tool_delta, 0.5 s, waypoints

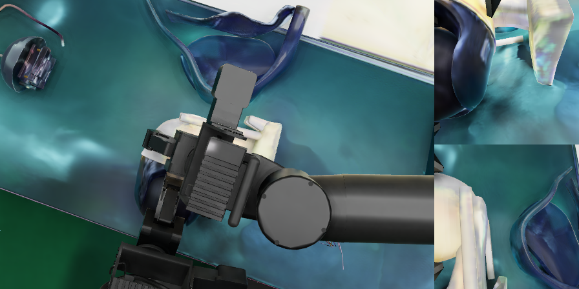R -44 817 155, -21 93 31, 92 30 -25, 95. L -77 856 86, 6 72 70, -30 68 -67, 98. Camera 920, 0 98 19, 100 0 0

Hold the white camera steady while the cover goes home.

R498503480500499500512 L500500450500500500501
